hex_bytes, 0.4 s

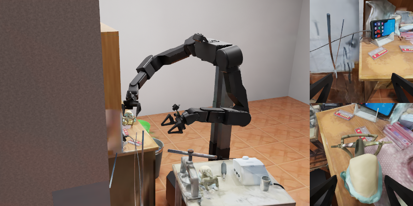R -160 758 1853, -7 59 -80, -99 2 10, 81. L 63 712 1550, -89 35 -31, -33 -1 94, 99. Camera 815, 0 34 94, 100 0 0

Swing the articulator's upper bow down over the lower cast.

9467D86398187FB7FF2E480080080080080080001B
